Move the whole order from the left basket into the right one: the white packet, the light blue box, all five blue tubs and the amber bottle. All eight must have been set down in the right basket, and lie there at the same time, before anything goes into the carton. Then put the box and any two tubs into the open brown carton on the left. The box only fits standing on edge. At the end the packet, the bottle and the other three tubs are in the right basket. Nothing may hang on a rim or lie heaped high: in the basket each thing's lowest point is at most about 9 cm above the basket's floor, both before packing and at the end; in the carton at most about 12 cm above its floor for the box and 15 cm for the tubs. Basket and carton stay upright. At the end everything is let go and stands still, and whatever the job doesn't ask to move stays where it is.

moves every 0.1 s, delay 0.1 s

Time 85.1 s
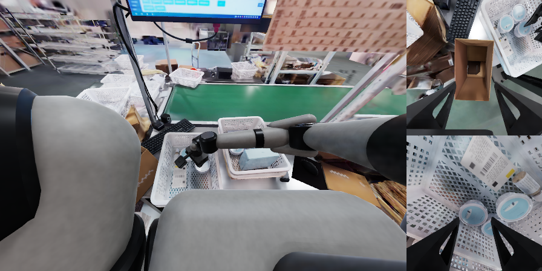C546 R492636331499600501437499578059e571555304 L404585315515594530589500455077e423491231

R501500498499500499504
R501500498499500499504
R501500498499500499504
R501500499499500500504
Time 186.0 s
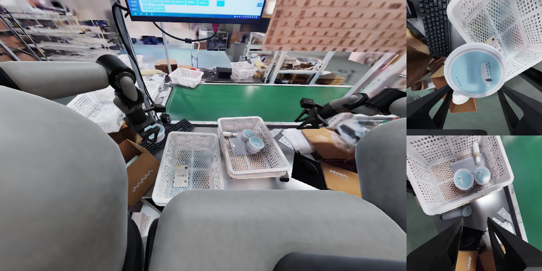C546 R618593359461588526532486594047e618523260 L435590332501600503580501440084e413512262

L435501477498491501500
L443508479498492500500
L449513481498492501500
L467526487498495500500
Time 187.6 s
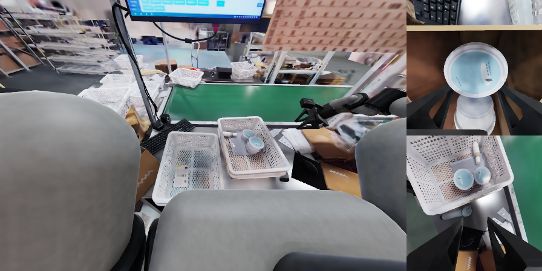C546 R618593359461588526532486594047e618523260 L407624323500600501587500451084e409519260

L500502499
hold
L500501499500500500514
L500501499500500500506
L500500499500500500505
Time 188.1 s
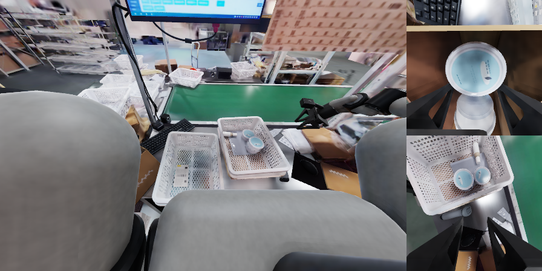C546 R618593359461588526532486594047e618523260 L407624323500600501587501451088e409520260

hold
hold
hold
L500491498
L499481498
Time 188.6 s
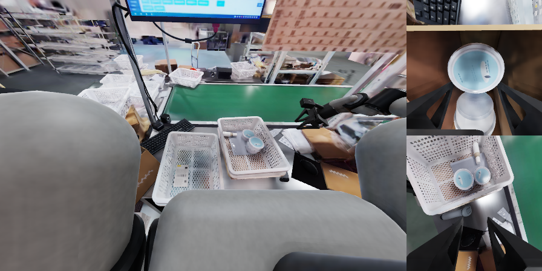C546 R618593359461588526532486594047e618523260 L407624323500600501587501451088e410518259

L498467498
L500457500
L499447500502501499500
L498439500505500498500
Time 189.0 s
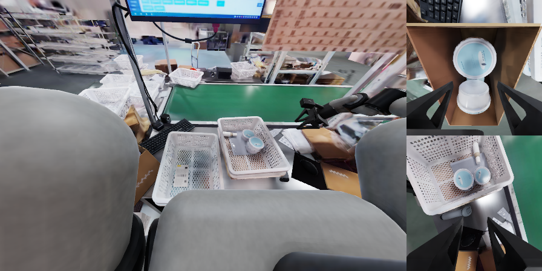C546 R618593359461588526532486594047e618523260 L407610321501600500587499451088e411512252

L494442497511500495500
L492450492516500493500
L492464487515499492500
L493471488514499492500
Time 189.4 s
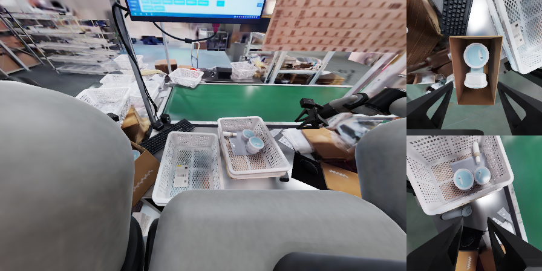C546 R618593359461588526532486594047e618523260 L403591319509598519587501451088e415502238

L497480493511500493500
L499486494507500495500
L501492497503501497500
L502495499
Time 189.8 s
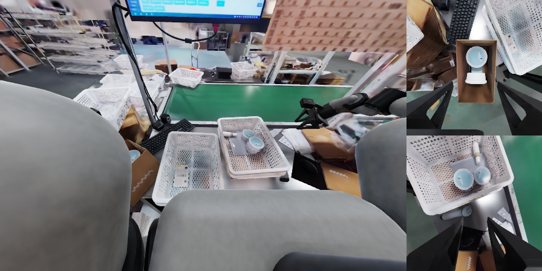C546 R618593359461588526532486594047e618523260 L402587317516594530587501451088e419498229

L502497500
L502497500
L503497500
L503497500
L501497500
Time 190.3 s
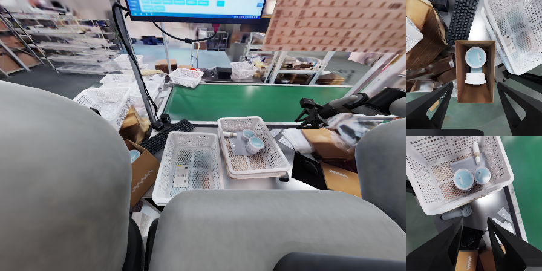C546 R618593359461588526532486594047e618523260 L403586317516594530587500451088e419498229

L500498500
hold
hold
hold
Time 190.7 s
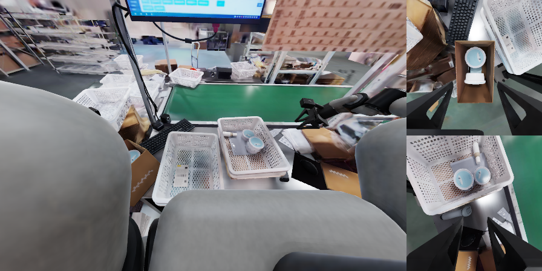C546 R618593359461588526532486594047e618523260 L403586317517594530587500451088e419498229

hold
hold
hold
hold
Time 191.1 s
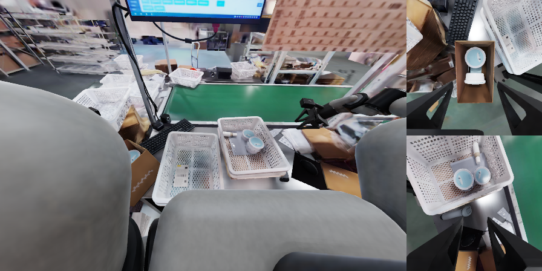C546 R618593359461588526532486594047e618523260 L403586317517594530587500451088e419498229

hold
hold
hold
hold
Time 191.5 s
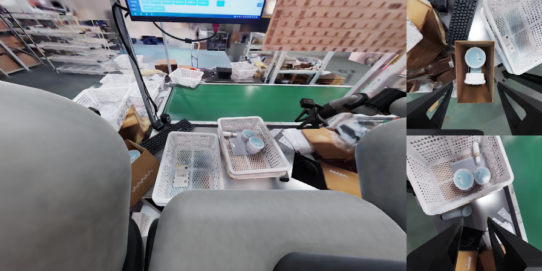C546 R618593359461588526532486594047e618523260 L403586317517594530587500451088e419498229

hold
hold
hold
hold
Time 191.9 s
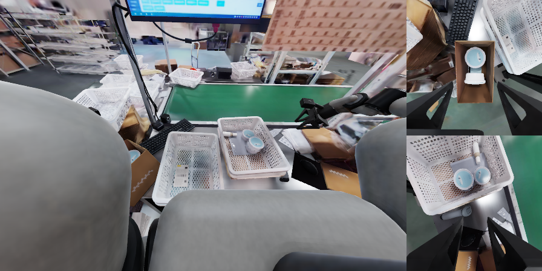C546 R618593359461588526532486594047e618523260 L403586317517594530587500451088e419498229

done
